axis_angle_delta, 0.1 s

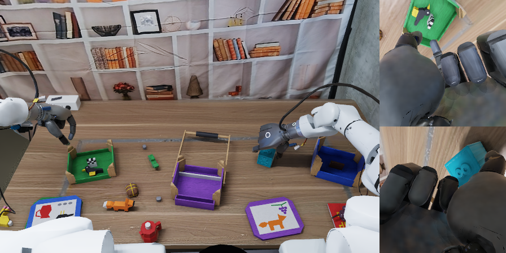R 634 -272 56, 44 -23 -87, -45 -89 0, 70, tips -70 -124 233, -69 -208 232, -28 -136 138, -7 -141 132, 7 -152 120. L 586 436 199, -16 -2 -99, 99 1 -16, 18, tips -61 153 219, -61 179 218, -32 148 126, -15 158 120, 5 162 111. Camera -182 47 963, 73 -2 -68, -4 -100 -1

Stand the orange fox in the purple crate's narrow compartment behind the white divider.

right position: 0.1 0.0 2.5; rotation: 0.55 0.03 -0.84 1.8; gripper: 7.2; thumb: 0.0 0.0 0.0; index: 0.0 0.0 0.0
left position: -2.3 -2.4 -1.8; rotation: -0.50 -0.86 -0.11 3.0; gripper: 2.3; thumb: -0.1 -0.1 0.0; index: -0.1 0.1 0.0
